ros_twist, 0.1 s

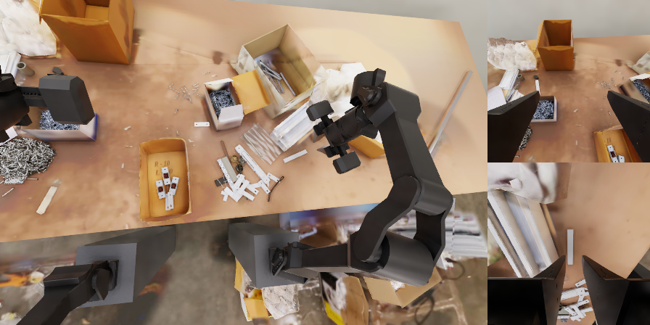R 317 -337 106, 1 0 -100, -92 -38 -1, 20. L 351 233 291, 77 0 -63, -1 -100 0, 86. Camera 141 -21 630, 23 -18 -96, -4 -98 17

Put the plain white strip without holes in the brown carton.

right_twist: {linear: {x: 0.010, y: -0.001, z: -0.013}, angular: {x: 0.03, y: -0.03, z: 0.00}}
right_gripper: {position: 0.020}
left_twist: {linear: {x: 0.000, y: 0.000, z: 0.000}, angular: {x: 0.00, y: 0.00, z: 0.00}}
left_gripper: {position: 0.086}
